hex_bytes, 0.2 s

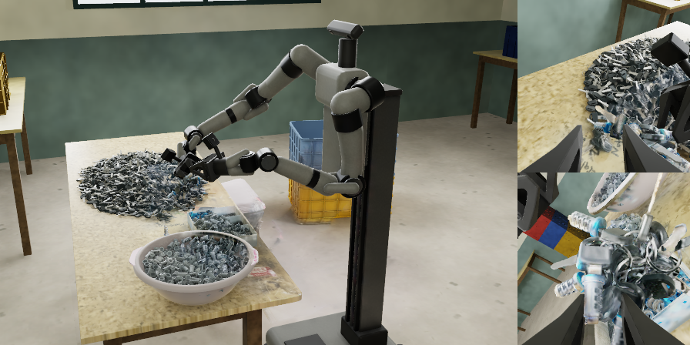R -229 712 1894, 31 12 -94, -62 78 -11, 25. L -206 630 1773, -86 20 48, 46 -12 88, 27. Camera 856, 0 34 94, 100 0 0

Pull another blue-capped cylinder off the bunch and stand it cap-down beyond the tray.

800800800800800800FFF7868D98A07948B780FB1B
